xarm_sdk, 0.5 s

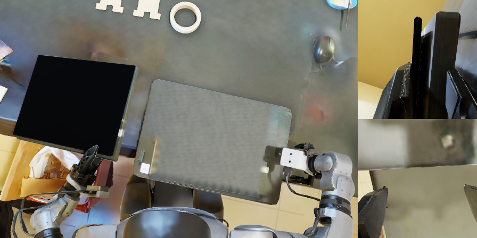R 146 -364 17, 2 14 -99, 97 -22 -2, 79. L 177 193 103, 84 -53 9, -12 -35 -93, 28. Camera 159 13 868, 13 -4 -99, 1 -100 4
right.set_servo_cartesian([145.9, -364.4, 16.9, -179.1, -7.9, 76.9])
right.set_gripper_position(844)
left.set_servo_cartesian([176.8, 193.0, 102.7, -84.6, -21.3, -124.0])
left.set_gripper_position(295)

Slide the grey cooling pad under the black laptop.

right.set_servo_cartesian([145.6, -364.2, 17.1, -179.0, -8.0, 76.8])
right.set_gripper_position(850)
left.set_servo_cartesian([179.7, 194.8, 110.0, -82.4, -20.6, -123.8])
left.set_gripper_position(0)
